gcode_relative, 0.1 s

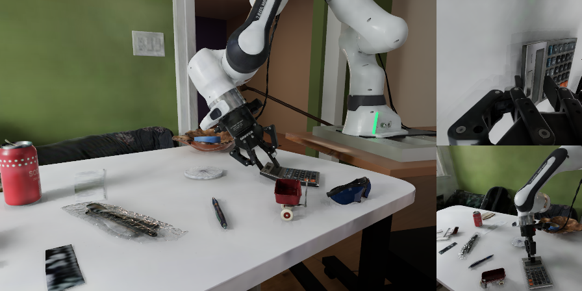R 463 243 28, -49 31 -81, -68 45 58, 35. Camera 769 948 239, -23 -95 -20, -97 24 0

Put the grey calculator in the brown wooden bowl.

G91 G1 X0.0 Y0.0 Z0.0 A0.0 B0.0 C0.0 S35.5
